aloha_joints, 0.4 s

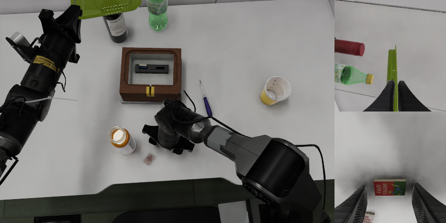R joints 49 123 -78 12 54 67, 223 3 14, -15 8 -99, -42 -91 -1, 47. L joints -12 86 -57 16 -19 -110, 466 187 325, 95 -30 -13, 16 7 99, 3. Camera 97 7 862, 26 -1 -97, -4 -100 0
[-0.216, 1.499, -1.001, 0.271, -0.329, -1.914, 0.04, 0.848, 2.154, -1.354, 0.216, 0.947, 1.164, 0.47]

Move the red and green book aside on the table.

[-0.216, 1.499, -1.001, 0.271, -0.328, -1.914, 0.00, 0.852, 2.156, -1.354, 0.218, 0.941, 1.166, 0.21]
